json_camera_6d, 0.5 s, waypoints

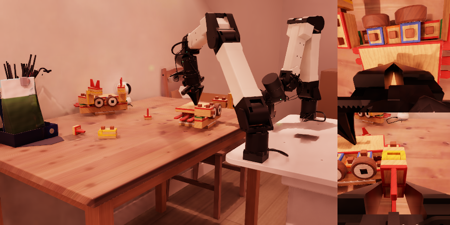R 284 -32 1352, -79 22 58, 55 -18 82, 31. L 113 -40 1339, 17 90 41, -54 43 -72, 0. Camera 334, 0 -98 -21
{"right": {"position": [0.284, -0.032, 1.352], "rotation": [-0.284, -0.959, -0.015, 0.549, -0.175, 0.817], "gripper": 0.031}, "left": {"position": [0.113, -0.040, 1.339], "rotation": [0.824, 0.097, -0.558, -0.541, 0.428, -0.724], "gripper": 0.000}}

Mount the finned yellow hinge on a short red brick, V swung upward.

{"right": {"position": [0.274, -0.037, 1.357], "rotation": [-0.274, -0.962, -0.006, 0.561, -0.165, 0.811], "gripper": 0.019}, "left": {"position": [0.119, -0.024, 1.330], "rotation": [0.823, 0.049, -0.566, -0.538, 0.388, -0.749], "gripper": 0.001}}
